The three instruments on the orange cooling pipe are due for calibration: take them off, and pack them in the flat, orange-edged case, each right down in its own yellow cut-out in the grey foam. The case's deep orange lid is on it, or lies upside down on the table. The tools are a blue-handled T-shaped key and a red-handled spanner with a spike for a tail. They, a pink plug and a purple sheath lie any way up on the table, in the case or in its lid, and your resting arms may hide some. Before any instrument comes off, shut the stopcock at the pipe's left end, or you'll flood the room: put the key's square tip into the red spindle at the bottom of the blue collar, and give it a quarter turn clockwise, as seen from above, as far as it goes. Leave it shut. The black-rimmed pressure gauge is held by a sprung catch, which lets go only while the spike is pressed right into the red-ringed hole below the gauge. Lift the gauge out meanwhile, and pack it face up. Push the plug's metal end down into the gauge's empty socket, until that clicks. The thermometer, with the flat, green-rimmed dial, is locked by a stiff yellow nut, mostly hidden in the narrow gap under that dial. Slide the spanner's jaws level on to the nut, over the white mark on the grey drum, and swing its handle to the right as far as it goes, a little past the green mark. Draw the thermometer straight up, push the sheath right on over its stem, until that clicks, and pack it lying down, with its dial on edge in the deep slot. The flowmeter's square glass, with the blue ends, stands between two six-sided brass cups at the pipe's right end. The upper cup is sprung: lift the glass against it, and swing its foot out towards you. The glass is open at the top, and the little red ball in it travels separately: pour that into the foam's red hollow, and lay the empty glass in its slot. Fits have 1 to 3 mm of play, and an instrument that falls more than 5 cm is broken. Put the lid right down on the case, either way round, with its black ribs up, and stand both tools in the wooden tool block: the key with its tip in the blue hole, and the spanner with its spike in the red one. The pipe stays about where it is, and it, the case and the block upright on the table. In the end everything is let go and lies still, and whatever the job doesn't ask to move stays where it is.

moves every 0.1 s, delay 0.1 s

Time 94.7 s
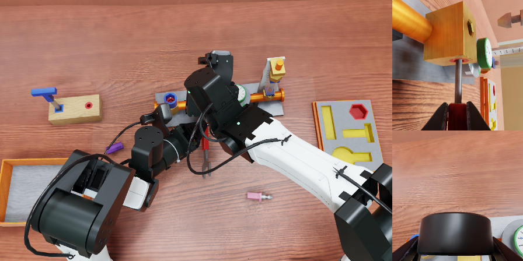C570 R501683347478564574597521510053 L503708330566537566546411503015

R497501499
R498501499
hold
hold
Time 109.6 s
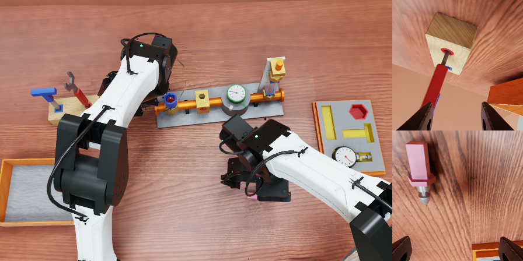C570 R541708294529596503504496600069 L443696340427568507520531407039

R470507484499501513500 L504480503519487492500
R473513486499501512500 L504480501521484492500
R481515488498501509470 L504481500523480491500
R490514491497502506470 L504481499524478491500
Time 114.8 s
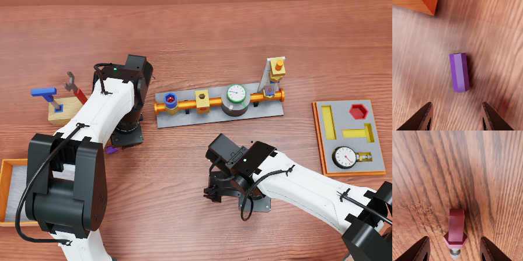C570 R532715289515599502505497600040 L453711323471595490474503597039

L495507500
L495507499
L496507500
L496505500
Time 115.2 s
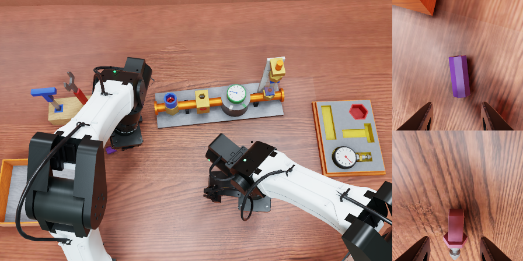C570 R532715289515599502505497600040 L452714323472595490473503596039

L496503500
L497502500
L497501500
L497501500
L497501501
L498501501
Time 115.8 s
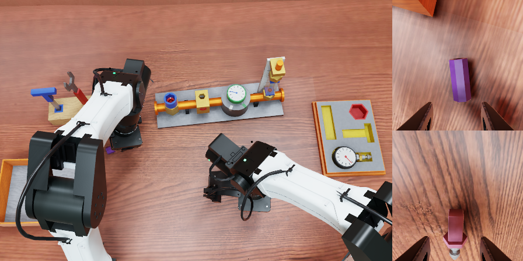C570 R532715289515599502505497600040 L451714323472595489473503596039

hold
hold
hold
R501505500499502500500 L499504500
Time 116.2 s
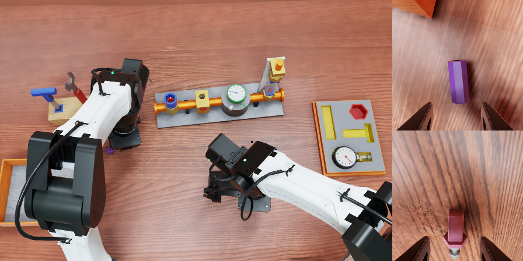C570 R532715289515599502505497600040 L451714323472595489472503596039

R501510500498504499500 L498509501500500499500
R502514500498504499500 L497512501
R502513499498503499500 L497512499
R502510498 L498509499
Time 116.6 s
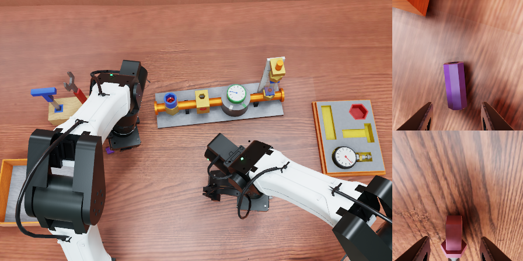C570 R532718290516599501508498600040 L450718323473596490472502596039

R503510496 L498507499
R504511496 L498507500
R506511495 L497508499
R508512493 L497507499
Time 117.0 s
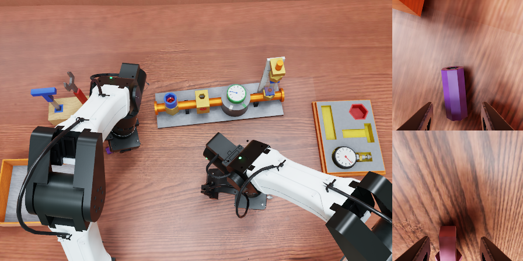C570 R531720292515599502509497600040 L450721323473596490472503596039

R509513491497501499500 L497507498
R510511490497500498500 L499504499
R510509489496500498500 L500502499
R509508490497500498500
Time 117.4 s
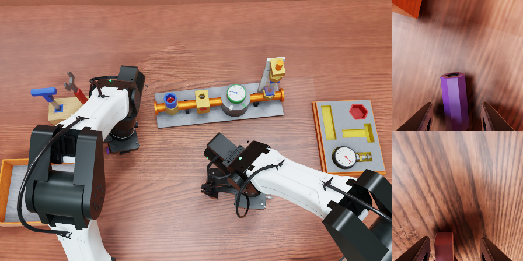C570 R531721292515599502509497600040 L449722323473596489472503596039

R509508490497500498500
R509507490497500498500
R508507491497500498500
R506505493
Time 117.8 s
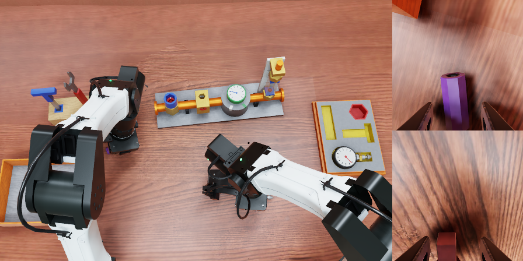C570 R532722290516599501509498600040 L449722323473596489472503596039

R503503496
R502502497
R501501499
hold
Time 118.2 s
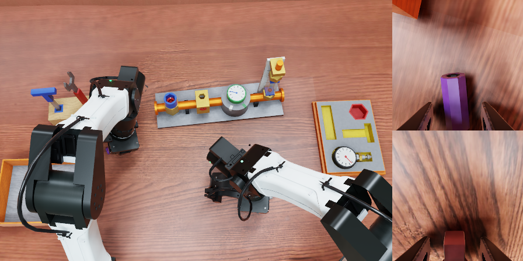C570 R533723289516599500509499600040 L449722323473596489472503596039

hold
hold
R500500500500500500475 L500500500501500500479
R500500500500500500475 L500500500501500500479
R500500502501500500475 L500499500500500500471
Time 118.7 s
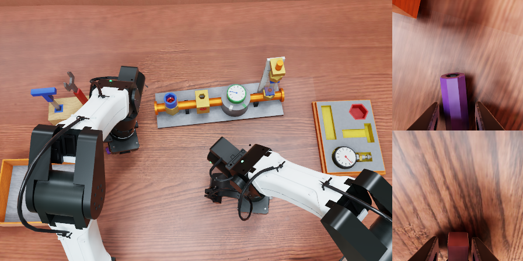C570 R533723289515599498509500600015 L449722323473596489472503596019

R501499501500500499485 L500498501501500500480
R501499501500500499488 L500499502501500500483
R501499501501500499488 L500498502501500500483
R501499501501500499488 L500498501501500500483
L500498501
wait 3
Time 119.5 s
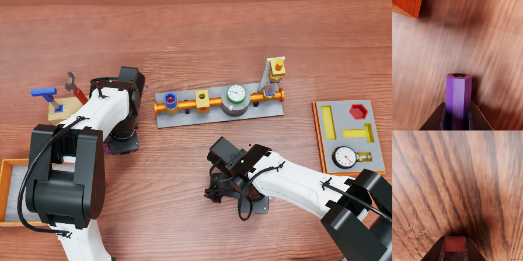C570 R533723289516599499509500600013 L449723322473596489472503596017

hold
hold
hold
hold
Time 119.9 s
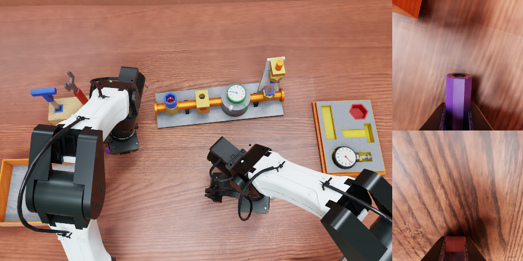C570 R533723289516599500509499600013 L449722322473596489472503596017

R498494500 L500493500
R499488500 L500487500
R495477504502501504490 L502476501501503501490
R489466512505502508490 L504466502502506502490
R480463524510505516490 L508468509505513503490
